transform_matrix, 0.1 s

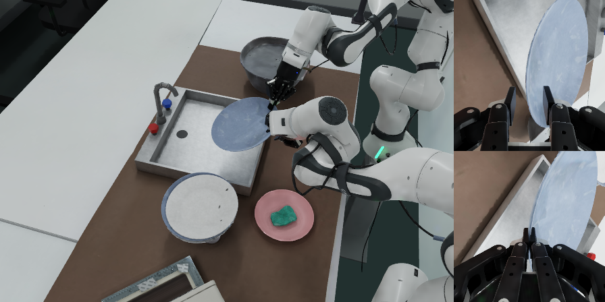R 440 -178 242, 25 46 -85, 67 55 50, 4. L 402 -26 277, 42 -42 -80, 80 -24 55, 32. Camera 301 799 1192, 19 -60 -77, -96 -29 0
right matrix: -0.699 0.669 0.252 0.440 0.694 0.551 0.463 -0.178 0.171 0.498 -0.850 0.242; gripper: 0.004
left matrix: 0.425 0.800 0.424 0.402 0.875 -0.244 -0.418 -0.026 -0.231 0.549 -0.803 0.277; gripper: 0.032

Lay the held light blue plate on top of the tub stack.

right matrix: -0.715 0.650 0.259 0.445 0.682 0.566 0.463 -0.177 0.154 0.507 -0.848 0.247; gripper: 0.000
